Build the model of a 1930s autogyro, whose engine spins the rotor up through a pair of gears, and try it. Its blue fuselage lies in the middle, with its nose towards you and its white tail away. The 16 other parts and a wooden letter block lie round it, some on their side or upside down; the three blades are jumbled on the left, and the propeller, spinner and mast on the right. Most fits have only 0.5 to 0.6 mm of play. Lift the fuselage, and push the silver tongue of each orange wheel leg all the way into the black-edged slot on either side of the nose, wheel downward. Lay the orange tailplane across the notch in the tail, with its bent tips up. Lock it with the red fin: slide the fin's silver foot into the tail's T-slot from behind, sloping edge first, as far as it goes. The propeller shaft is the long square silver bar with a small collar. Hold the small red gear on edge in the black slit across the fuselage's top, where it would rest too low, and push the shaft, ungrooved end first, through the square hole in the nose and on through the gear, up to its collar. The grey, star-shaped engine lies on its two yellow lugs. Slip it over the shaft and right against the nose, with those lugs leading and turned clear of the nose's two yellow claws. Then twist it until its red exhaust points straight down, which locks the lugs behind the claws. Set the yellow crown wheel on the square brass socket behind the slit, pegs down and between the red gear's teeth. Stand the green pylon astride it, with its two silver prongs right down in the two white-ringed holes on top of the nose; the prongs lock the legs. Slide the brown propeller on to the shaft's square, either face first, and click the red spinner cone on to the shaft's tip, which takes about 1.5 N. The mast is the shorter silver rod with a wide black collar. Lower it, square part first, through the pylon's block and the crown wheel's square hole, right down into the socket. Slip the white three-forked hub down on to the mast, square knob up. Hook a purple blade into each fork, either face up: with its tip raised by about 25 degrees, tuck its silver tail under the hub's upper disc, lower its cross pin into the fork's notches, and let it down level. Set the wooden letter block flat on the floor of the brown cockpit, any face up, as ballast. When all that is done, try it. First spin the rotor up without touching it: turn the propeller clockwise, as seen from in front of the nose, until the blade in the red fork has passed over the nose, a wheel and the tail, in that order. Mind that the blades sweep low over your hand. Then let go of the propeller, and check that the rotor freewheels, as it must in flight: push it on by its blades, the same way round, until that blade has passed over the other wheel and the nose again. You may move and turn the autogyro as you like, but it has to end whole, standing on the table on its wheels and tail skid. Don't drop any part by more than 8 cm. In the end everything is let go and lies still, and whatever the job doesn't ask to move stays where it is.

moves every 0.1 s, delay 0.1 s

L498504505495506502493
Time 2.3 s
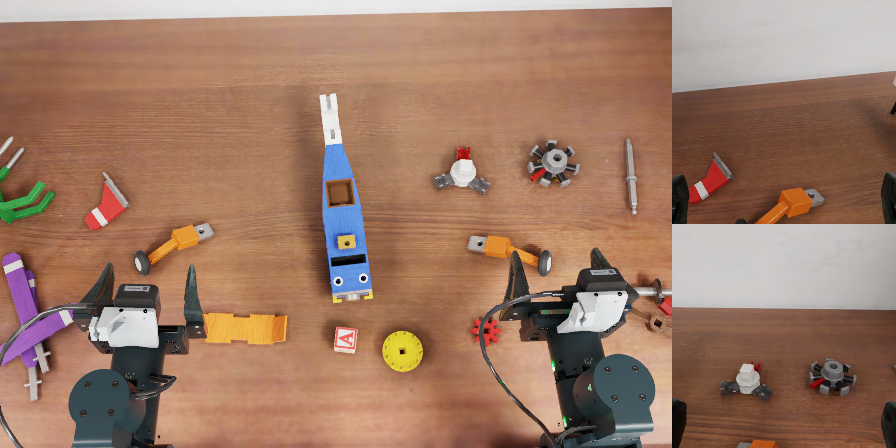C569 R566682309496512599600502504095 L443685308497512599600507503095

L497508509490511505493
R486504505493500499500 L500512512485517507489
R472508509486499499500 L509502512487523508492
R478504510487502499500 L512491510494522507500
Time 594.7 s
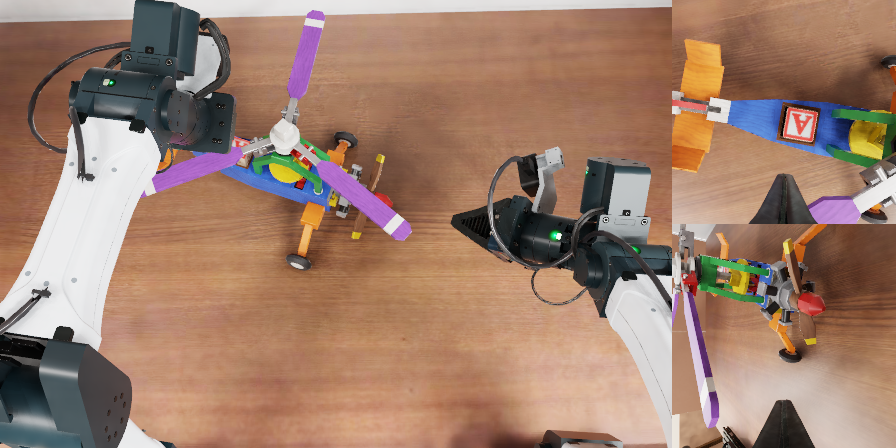C569 R538685322422550538554584500000 L460679350505590544599501487000

L499525490
L501513480499501500500
L504500471501502500500
L510488467503504500500
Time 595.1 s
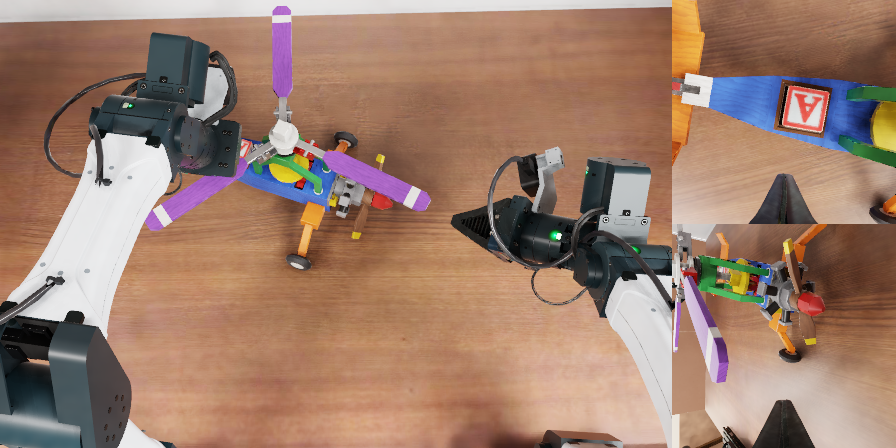C569 R538685322422550538554584500000 L459690344504593538599501487000

L515482468505506499500
L520484472505507499500
L521489475504507500500
L519491481503507500500
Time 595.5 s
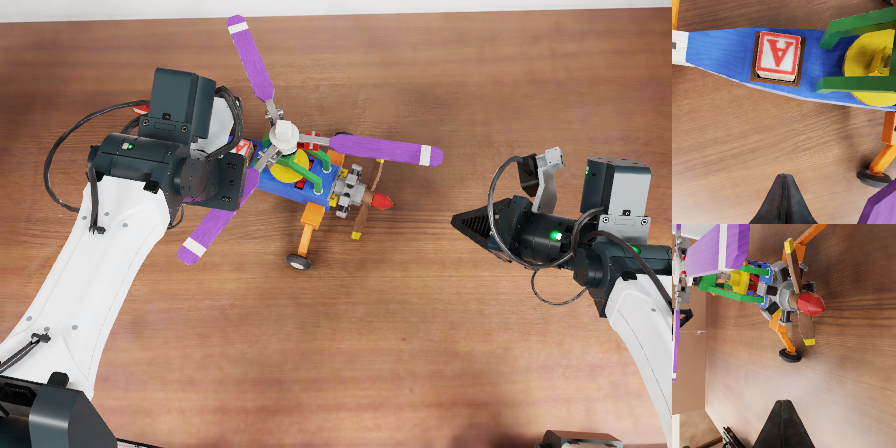C569 R538685322422550538554584500000 L464688335507592540598501481000

L517491485503506500500
L515490488503505500500
L516490488503506500500
L514480490503505500500
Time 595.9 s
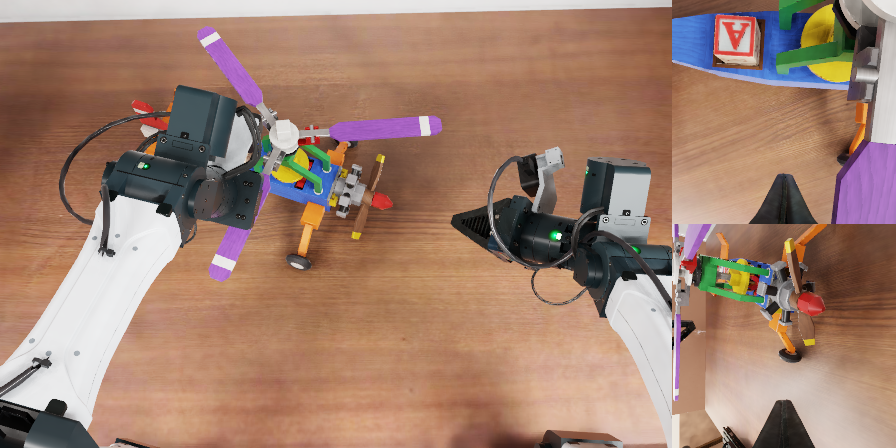C569 R538685322422550538554584501000 L468688331509592539597501476000

L511472491503504500500
L507459495503502499500
L506446502506501498500
L505454505508501498500
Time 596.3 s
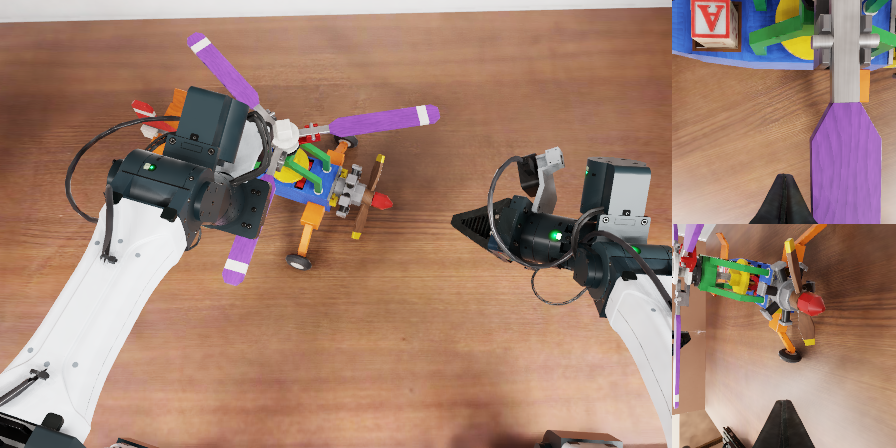C569 R538685322422550538554584501000 L470684327509593535596501473000

L505469504507501498500
L504481500504501499500
L504482500504501499500
L504482501505501499500
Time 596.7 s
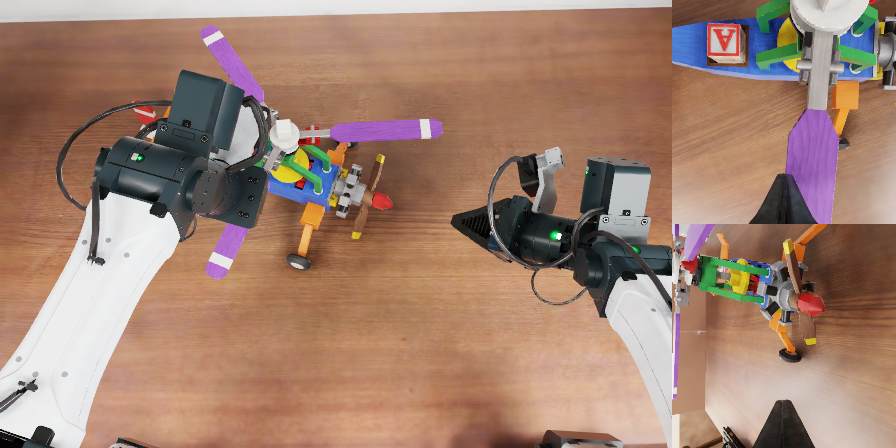C569 R538685322422550538554584501000 L471679328510592537596501473000

L504482501505501499500
L503485501504501499500
L502489500503500500500
L501494500
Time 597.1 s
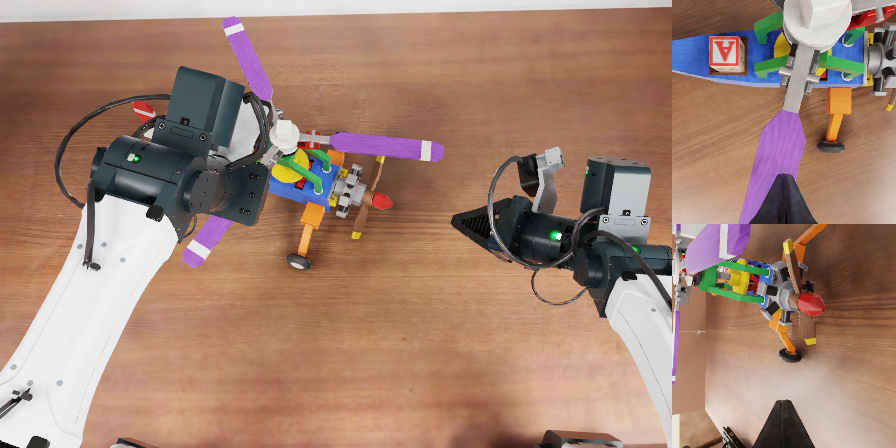C569 R538685322422550538554584501000 L472675329511591540596501472000

hold
hold
hold
hold
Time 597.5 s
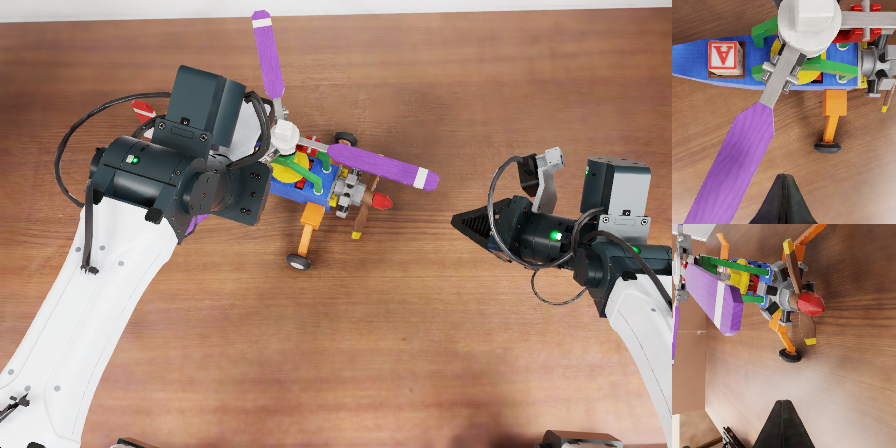C569 R538685322422550538554584501000 L472674329512591541596501471000

hold
hold
hold
hold
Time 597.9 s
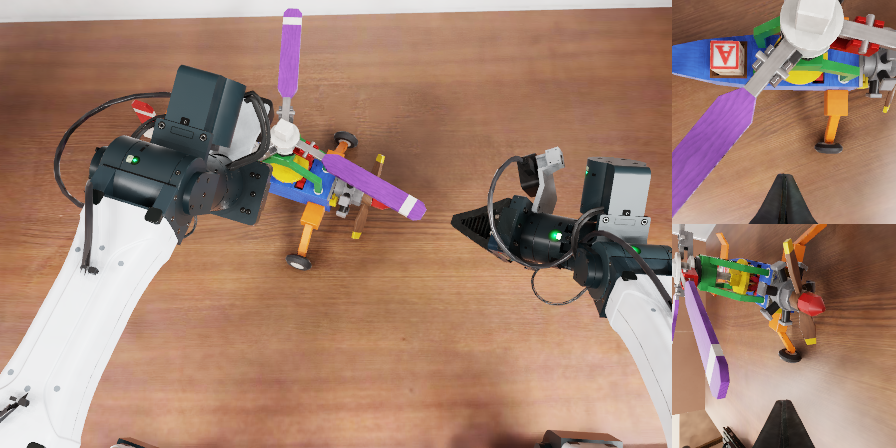C569 R538685322422550538554584501000 L472674329511591541596501472000

hold
hold
hold
hold
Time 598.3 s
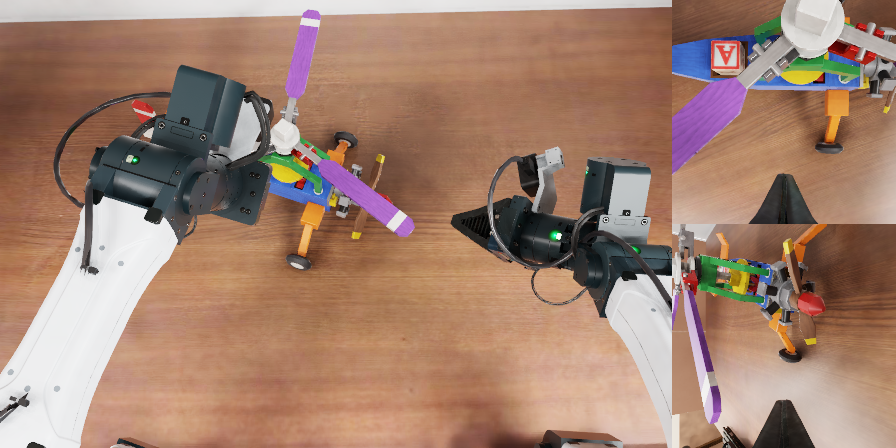C569 R538685322422550538554584501000 L472674329511591541596501472000

hold
hold
L492491509500497500500
L484481518500494500500
L480487527500492499500
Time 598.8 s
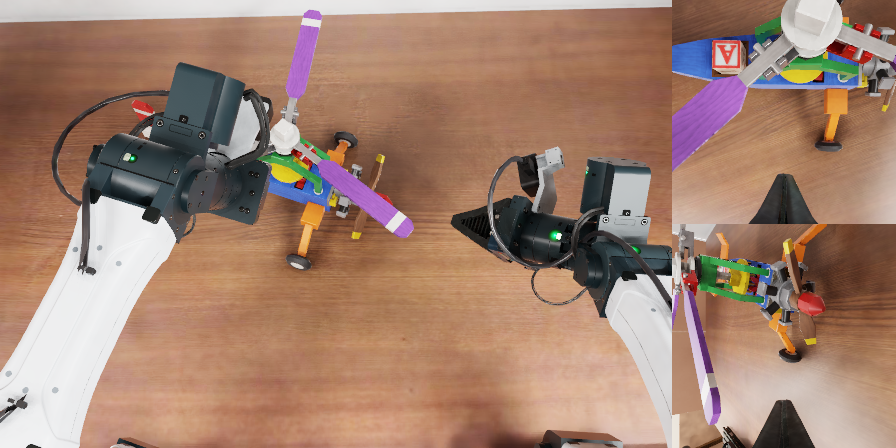C569 R538685322422550538554584501000 L472671329511590541596501473000

L478503527499492500500
L481515521497494500500
L485515517497495500500
L489512516499496500500
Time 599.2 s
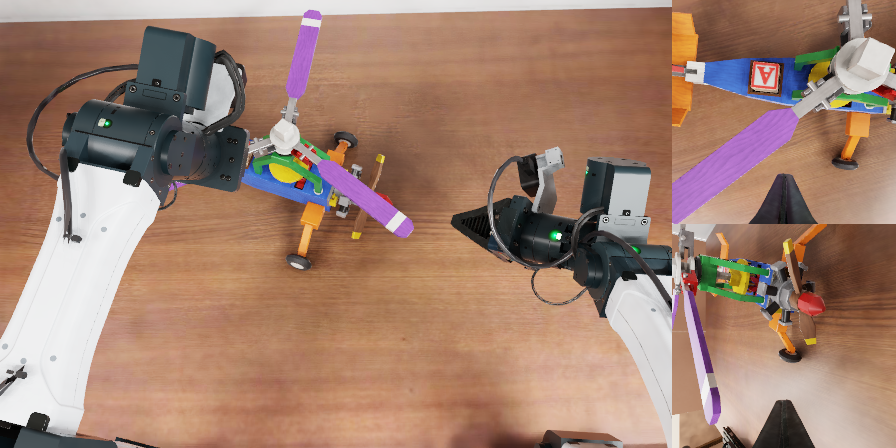C569 R538685322422550538554584501000 L465669336507590542598501481000

L492512514
L493513512
L492515510498498500500
L492517509498498500500
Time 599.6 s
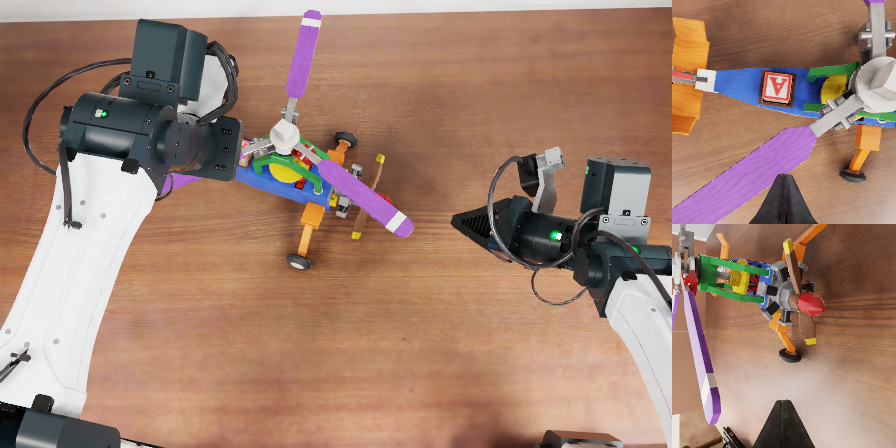C569 R538685322422550538554584501000 L463670339506590544599501483000

L492518508498498500500
L493519507497498500500
L494520503496498500500
L495520502495499500500
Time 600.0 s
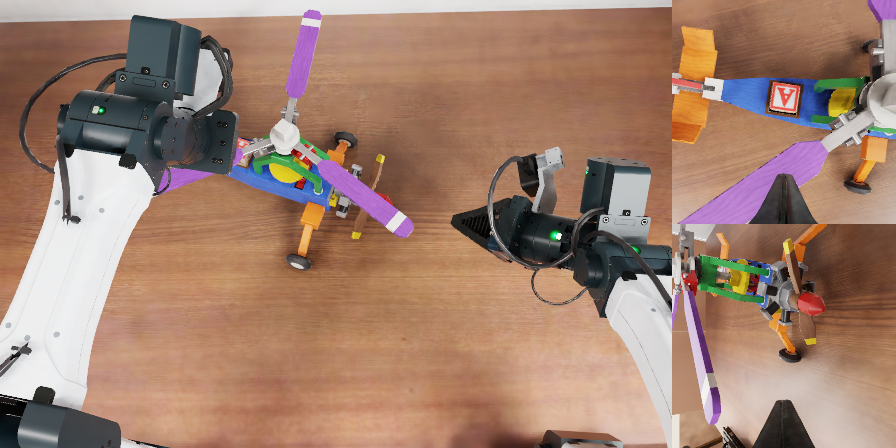C569 R538685322422550538554584501000 L462671342506589546599501485000

L495518500495499500500
L495518500495499500500
L496518500496499500500
L496517500496499500500
L497516499496500500500
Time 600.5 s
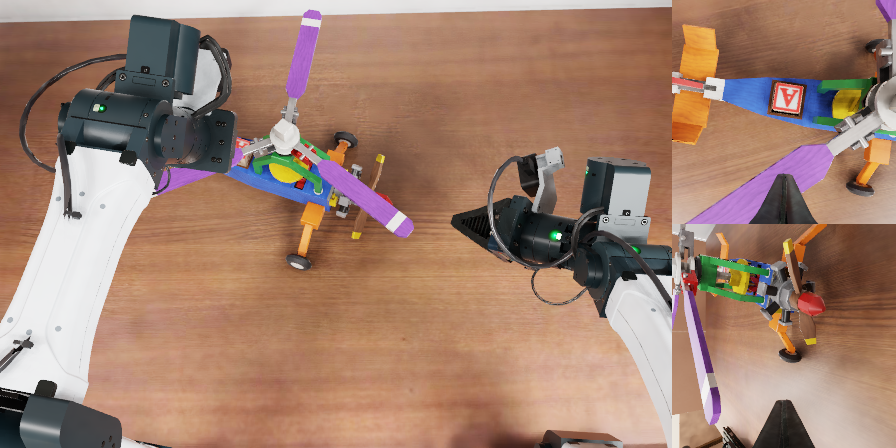C569 R538685322422550538554584501000 L462672342506589545599501486000

L498510499
L499505500
hold
hold
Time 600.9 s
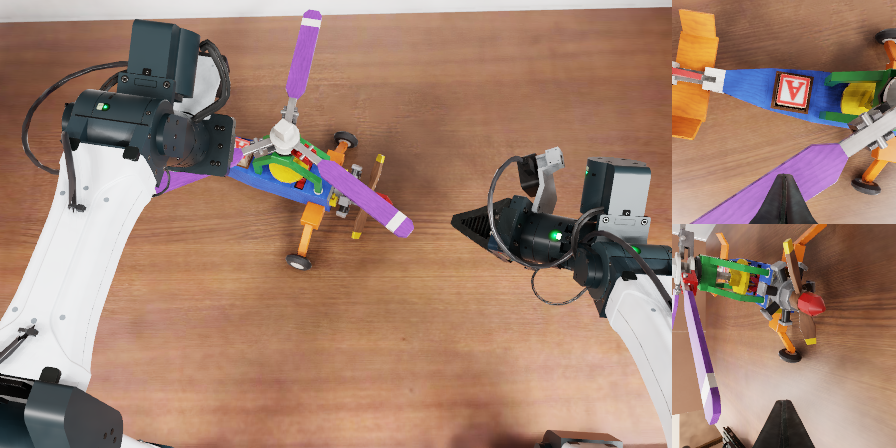C569 R538685322422550538554584501000 L461675342505591542599501487000

hold
hold
hold
hold
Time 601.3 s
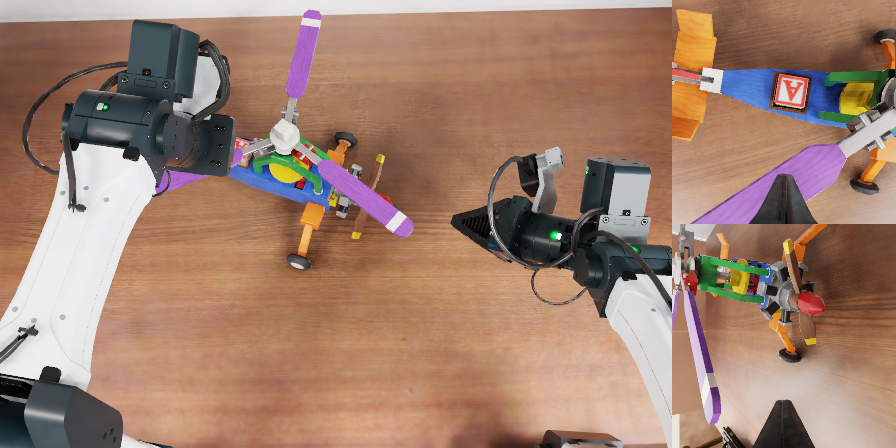C569 R538685322422550538554584501000 L461675342506591542599500486000

L498490510500499501500
L497481520500498500500
L497492523
L497507521504498500500
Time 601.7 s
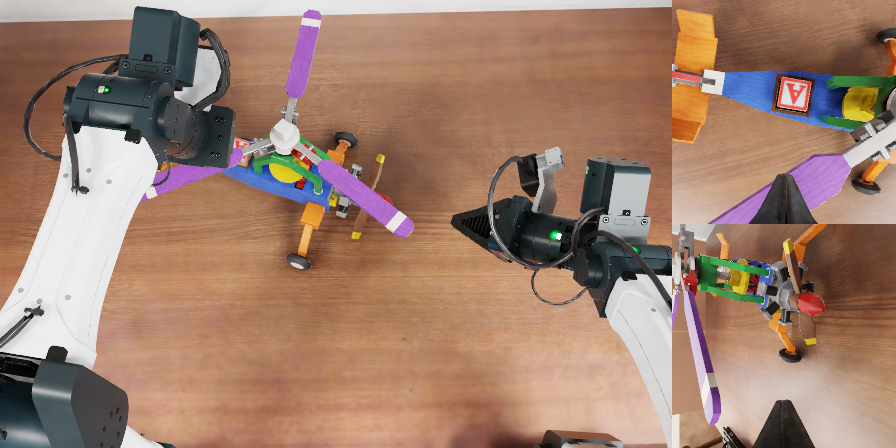C569 R538685322422550538554584501000 L460675346505592540599501487000

L499519511503499500500
L499528502
L499527494
L500522489
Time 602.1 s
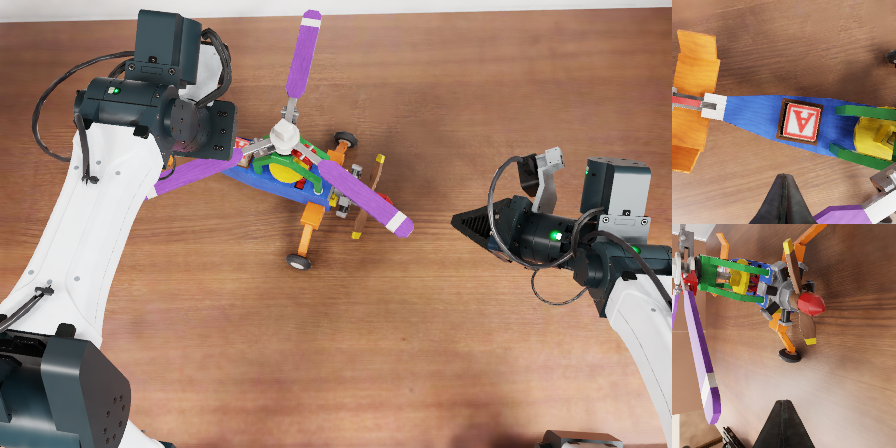C569 R538685322422550538554584501000 L460683349505590543599500488000

L502511480499501501500
L505499472501502501500
L511487469504504500500
L516482469506506500500
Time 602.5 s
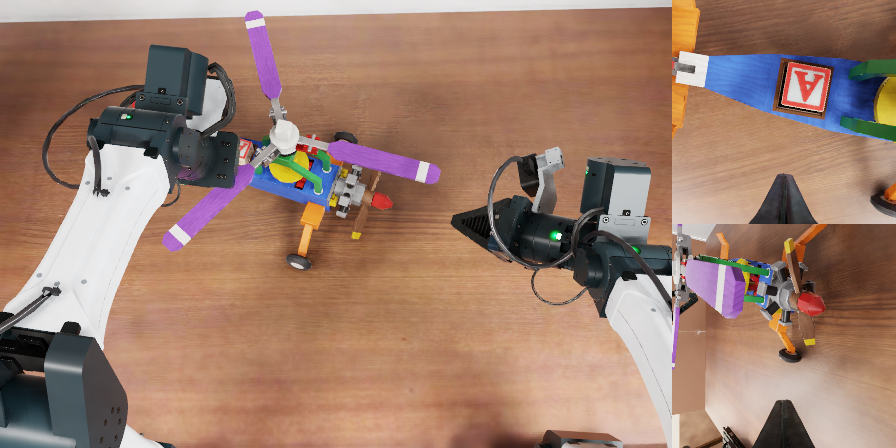C569 R538685322422550538554584501000 L460690343504592538599501487000

L519484473505507500500
L519488476503507500500
L517490482503506500500
L516491484503506500500
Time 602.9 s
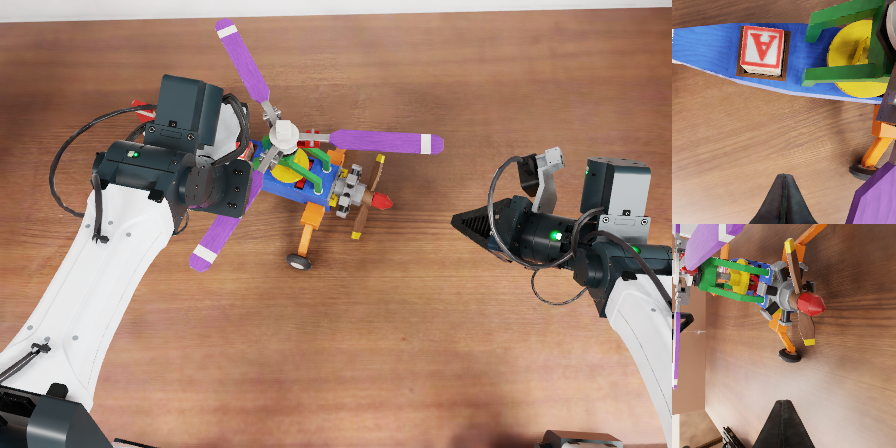C569 R538685322422550538554584501000 L466688334508592539598500479000

L516490486503505500500
L516489488503506500500
L513479490503504500500
L510470492503503500500
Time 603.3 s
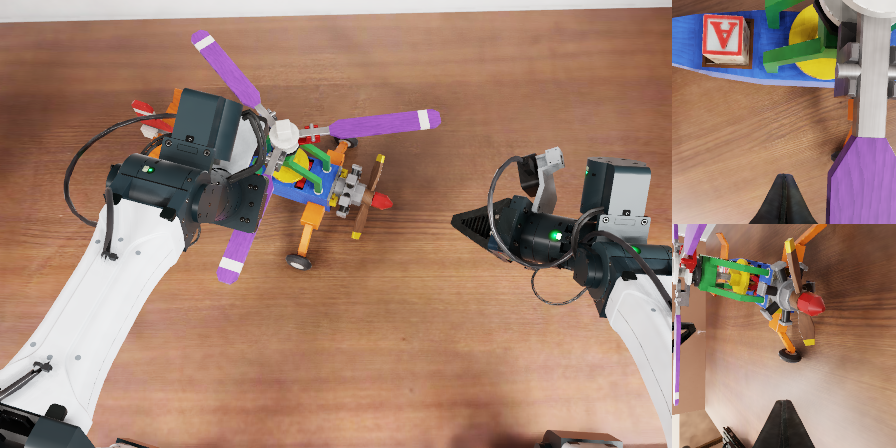C569 R538685322422550538554584501000 L470688330510592539597500474000

L506458496504502500500
L506445503507501499500
L504455505507500498500
L504469504507500499500
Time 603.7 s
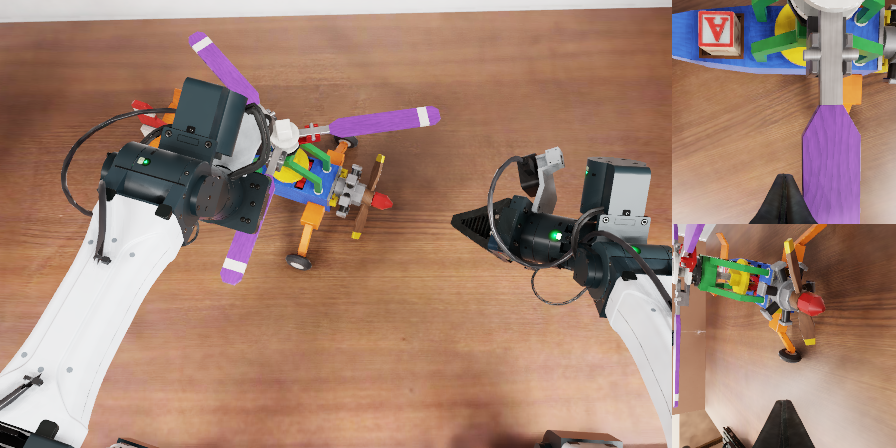C569 R538685322422550538554584501000 L471681328510593537596501472000

L503481501505500499500
L503482500504500499500
L503482500504500499500
L503482501505500499500
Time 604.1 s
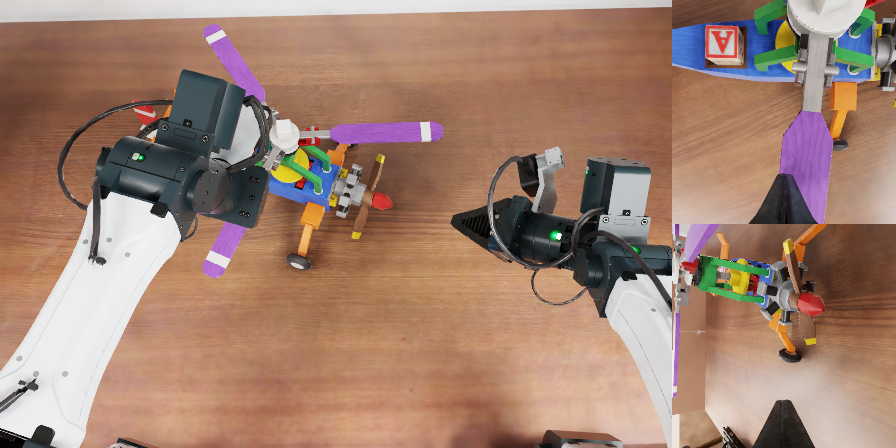C569 R538685322422550538554584501000 L471679328510592537596500472000

L503484502505500499500
L501488500503500500500
L500493500
hold
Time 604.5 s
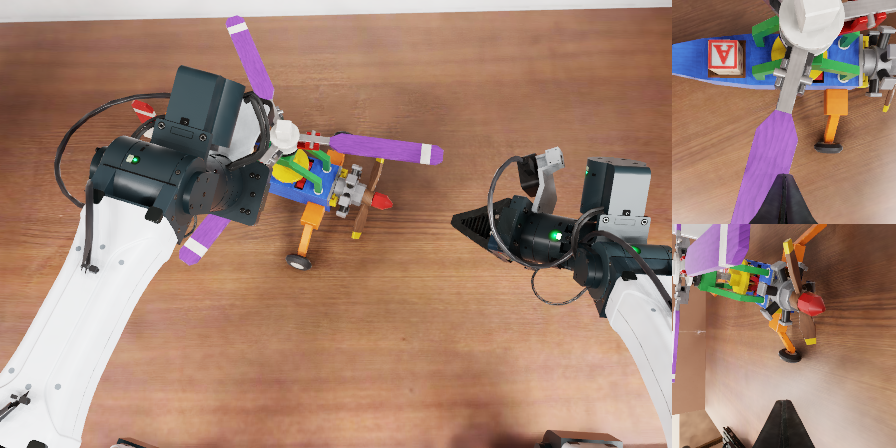C569 R538685322422550538554584501000 L472674329512591541596500471000

hold
hold
hold
hold
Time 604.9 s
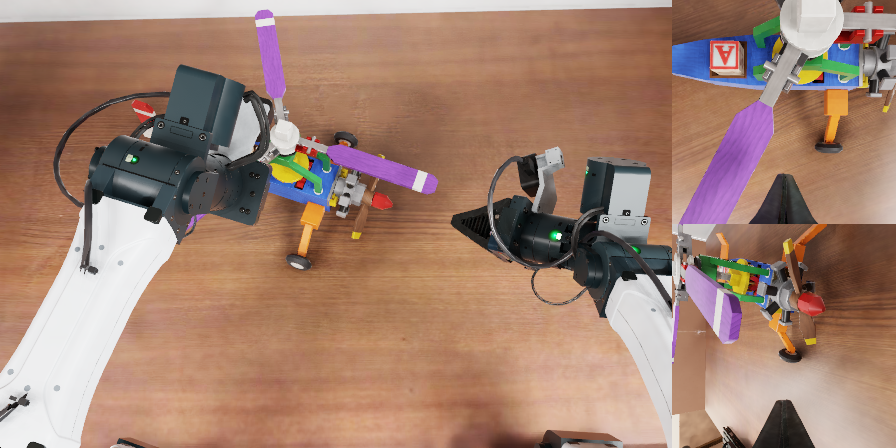C569 R538685322422550538554584501000 L472674329511591541596501471000

hold
hold
hold
hold
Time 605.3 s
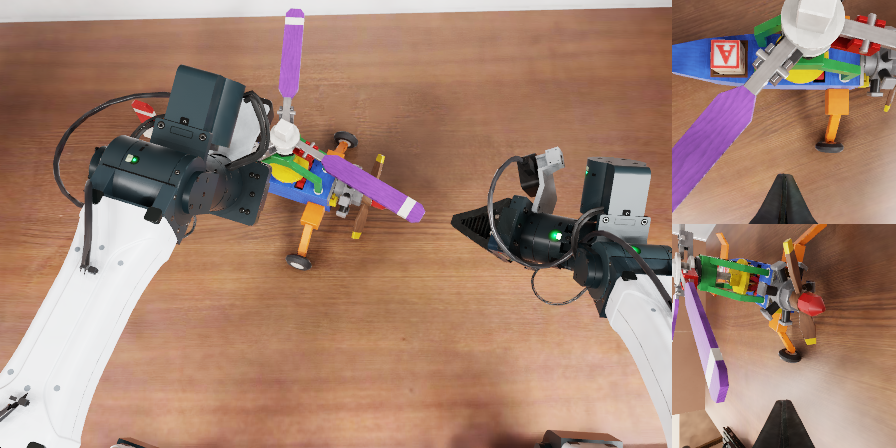C569 R538685322422550538554584501000 L472674329511591541596501471000

hold
hold
hold
hold
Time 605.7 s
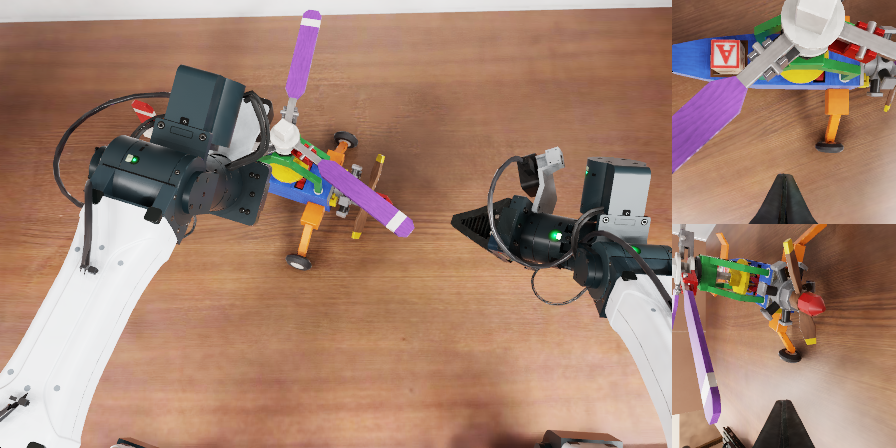C569 R538685322422550538554584501000 L472674329511591541596501472000

hold
hold
L492490509500497500500
L484480518500494500500
L481487526501493500500
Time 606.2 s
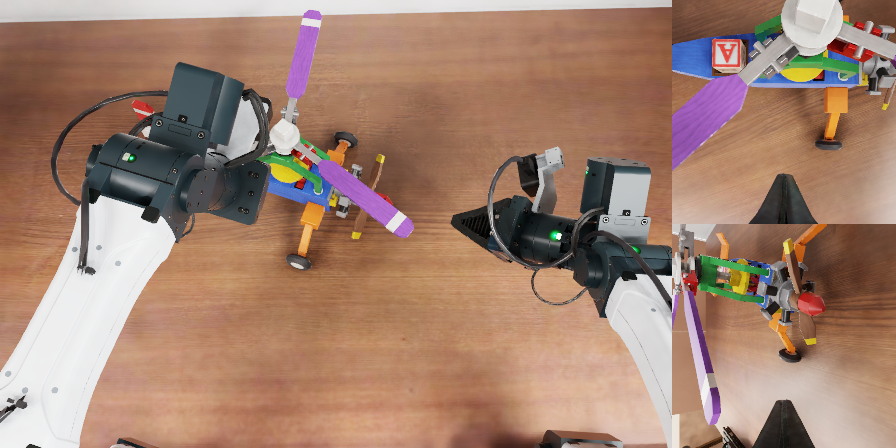C569 R538685322422550538554584501000 L471671329511590541596501472000

L479505526499492500500
L481517521497493500500
L485515519497495500500
L489513516498496500500
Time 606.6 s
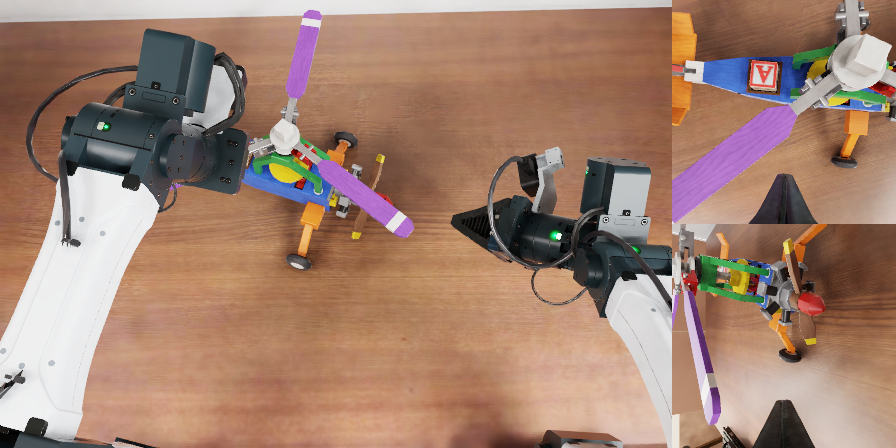C569 R538685322422550538554584501000 L465669336508590543598501480000

L492513513499497500500
L493515511
L492516510498497500500
L492520508497497500500
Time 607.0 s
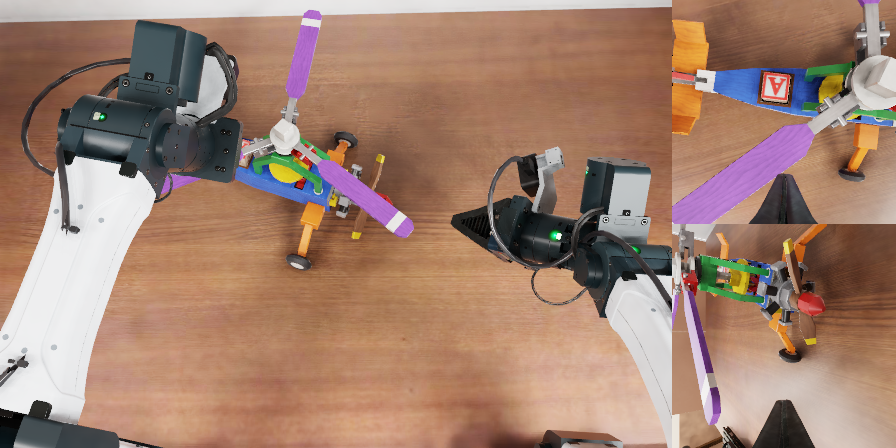C569 R538685322422550538554584501000 L464669339507589545598501482000

L492522508496497500500
L492523506496498500500
L494523503495498500500
L495522501495499500500
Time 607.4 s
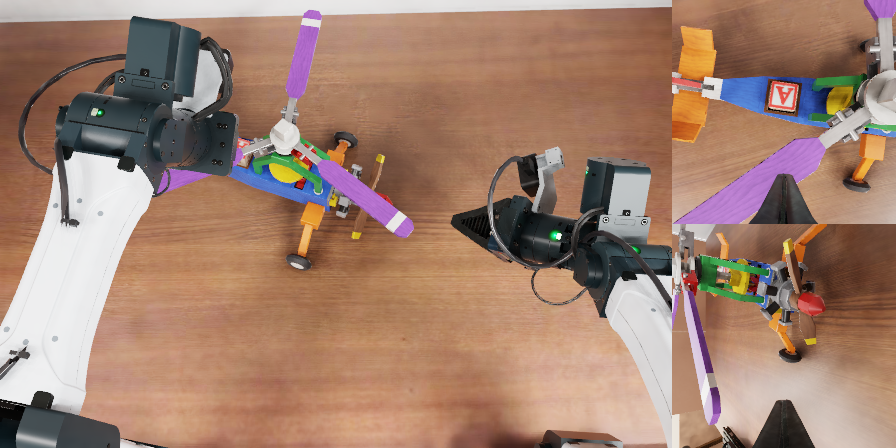C569 R538685322422550538554584501000 L462670341506589546599501484000

L496522500495499501500
L496521500495499501500
L496521500495499501500
L496521500495499501500
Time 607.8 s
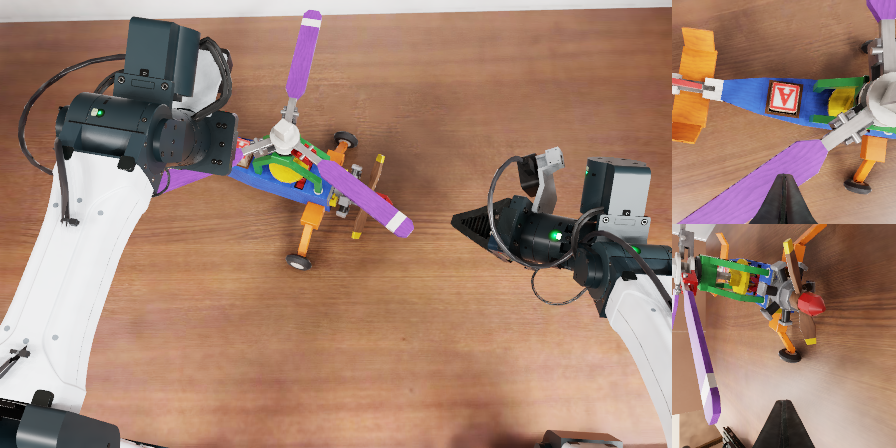C569 R538685322422550538554584501000 L462671342506589546599501485000

L496517500495499500500
L497510500
L499503500
hold
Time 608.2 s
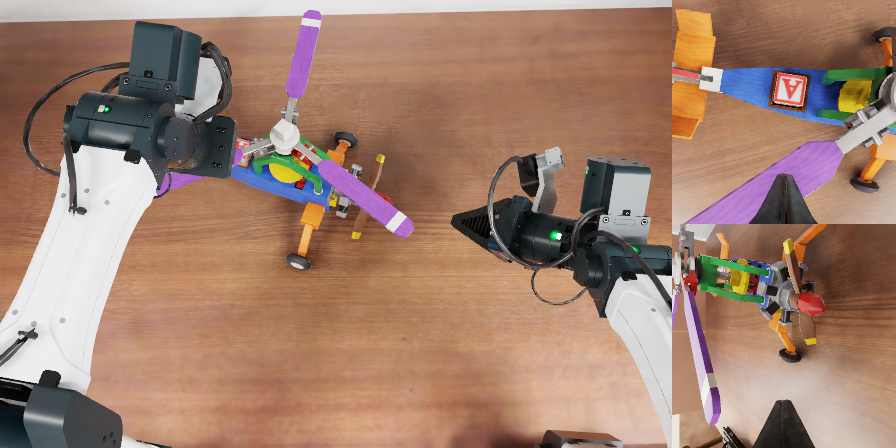C569 R538685322422550538554584501000 L461675342505591542599501486000

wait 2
L498490511500499500500
L496479522
L497492527502498500500
L498507526504499499500
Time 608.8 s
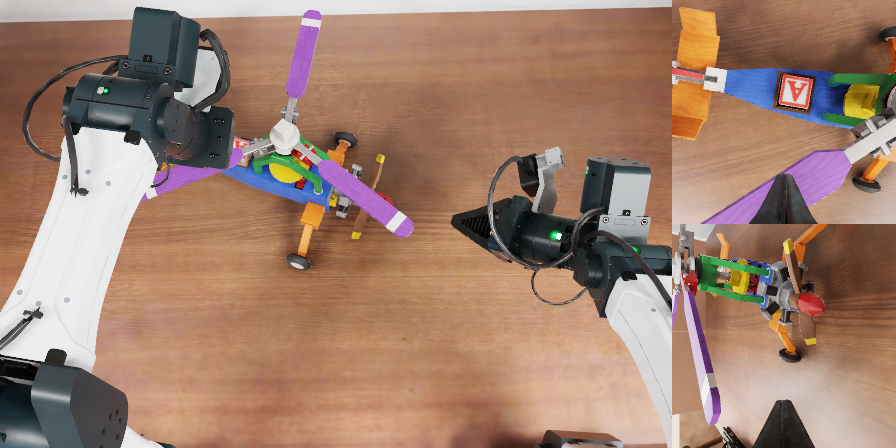C569 R538685322422550538554584501000 L460675345504592540599501487000

L500520514
L499529504
L501528495
L501524490
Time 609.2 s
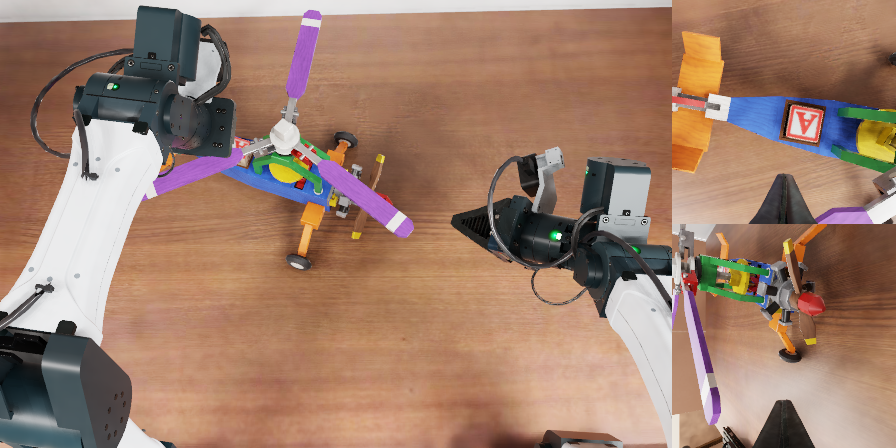C569 R538685322422550538554584501000 L459681350504590543599501488000

L504513480500502500500
L506500472501503500500
L512487468504505499500
L518482469506507499500
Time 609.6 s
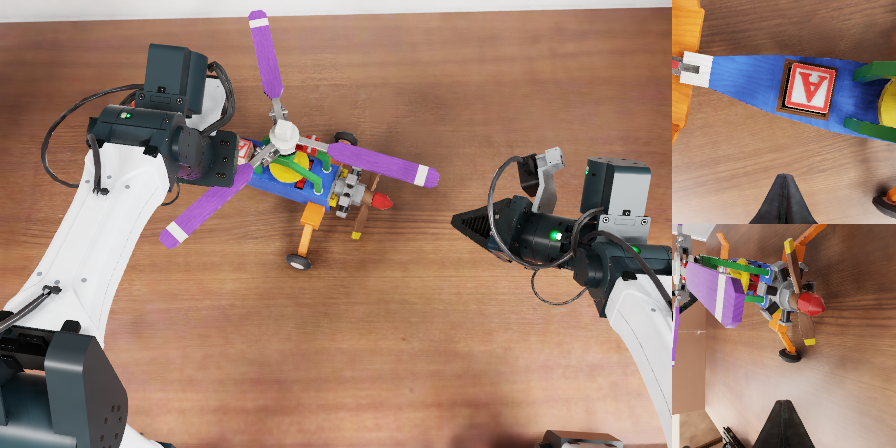C569 R538685322422550538554584501000 L459690343504592538599501488000

L521484472505508499500
L521488476503508499500
L519491482503507499500
L518492484502507499500
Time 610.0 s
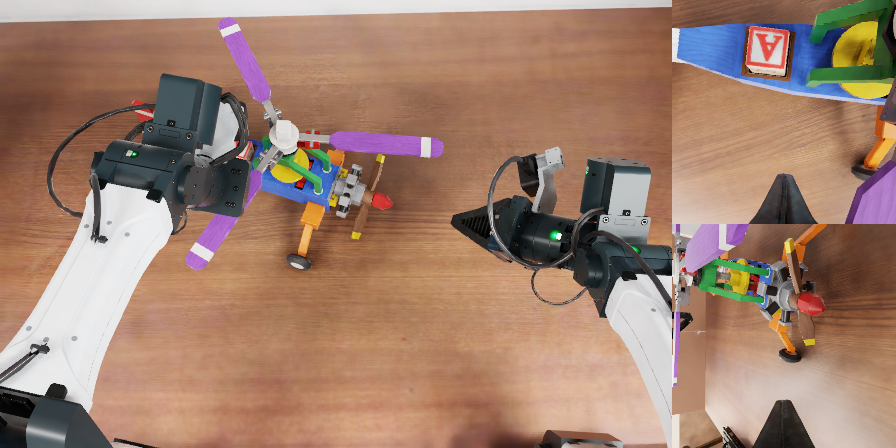C569 R538685322422550538554584501000 L464688334507591540598501481000

L518491486502507499500
L518490488503507499500
L516481489503506499500
L513471490502505499500
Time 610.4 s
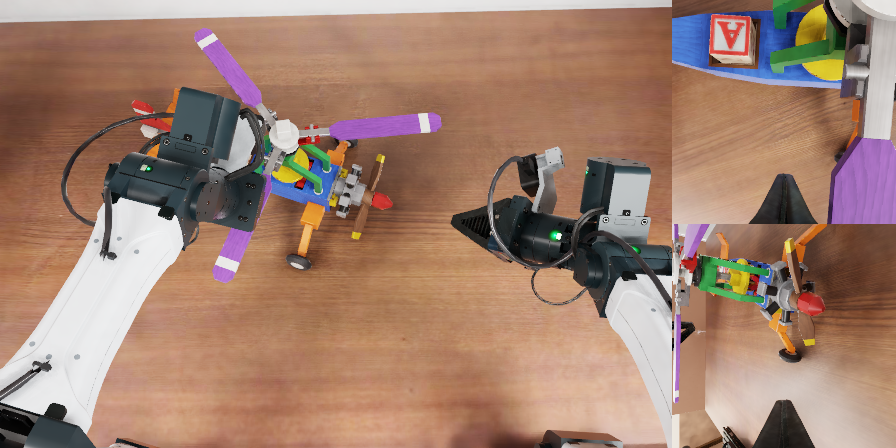C569 R538685322422550538554584501000 L470688330509592539597501475000

L509459494503503499500
L508446503506502498500
L507455506508502498500
L506470505507502498500
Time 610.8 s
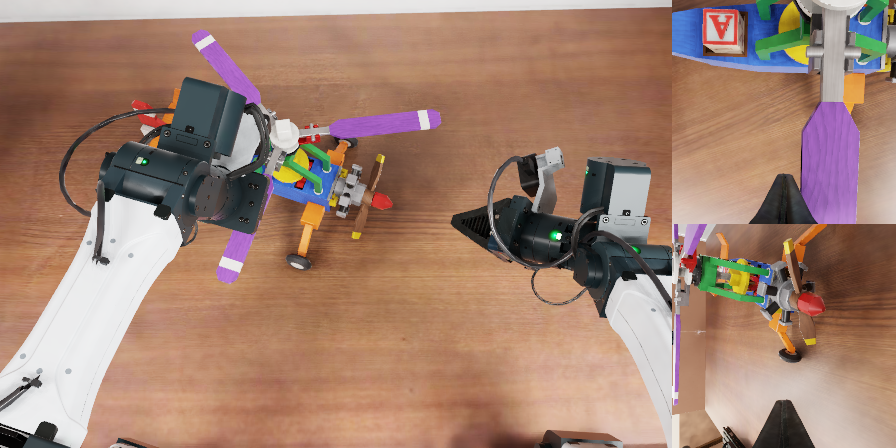C569 R538685322422550538554584501000 L470680328509593537596501473000

L505482501505502499500
L505483501504502499500
L505483501504501499500
L505483501504501499500
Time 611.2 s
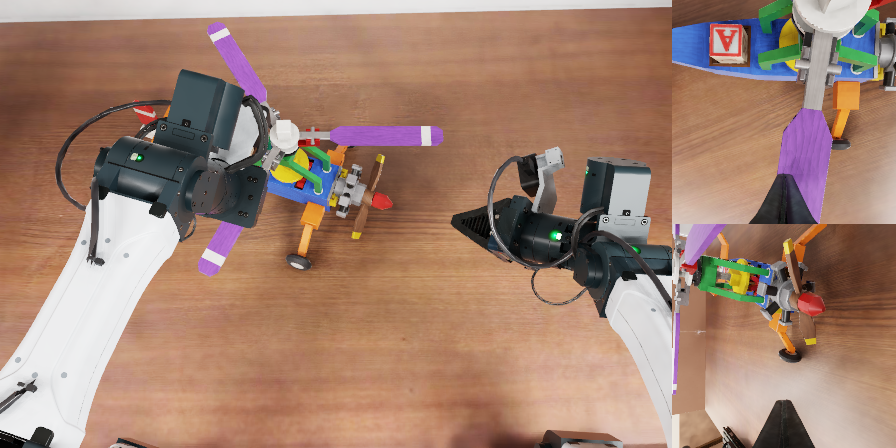C569 R538685322422550538554584501000 L471678328510592538596501473000

L504485501504501499500
L502490500503501499500
L501493500
L500497500
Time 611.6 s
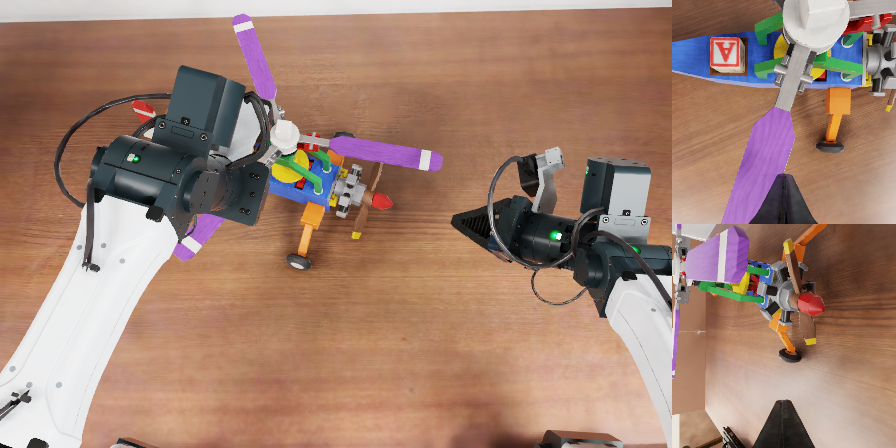C569 R538685322422550538554584501000 L472675329511591540596501472000

hold
hold
hold
hold
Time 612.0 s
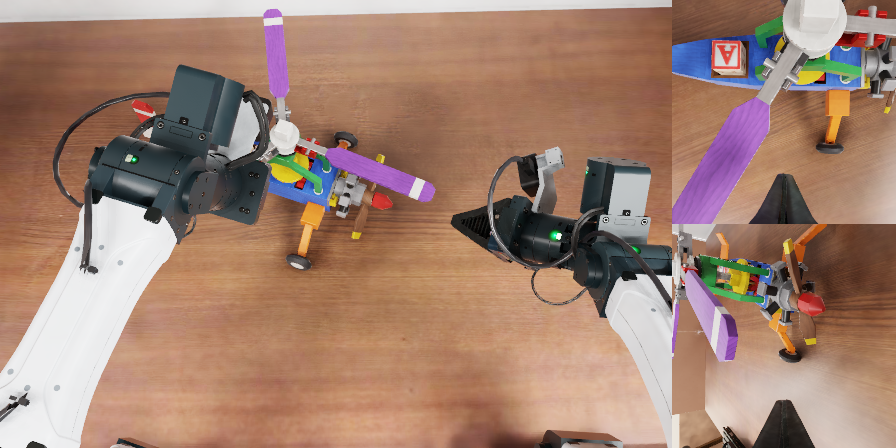C569 R538685322422550538554584501000 L472674329511591541596501472000

hold
hold
hold
hold
